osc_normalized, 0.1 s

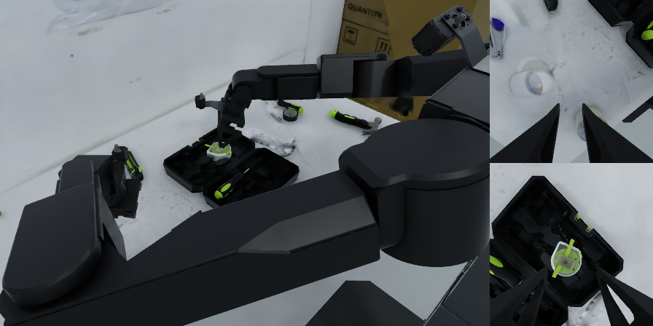R 575 -15 78, 24 26 -94, 75 -67 1, 76. L 478 346 118, 18 -19 -96, -71 -70 0, 34. Camera -56 514 708, 53 -52 -67, -70 -71 0

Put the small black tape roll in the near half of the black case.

[-0.011, -0.058, 0.014, 0.018, -0.018, -0.095, -0.53, 0.000, 0.000, 0.000, 0.000, 0.000, 0.000, 0.30]
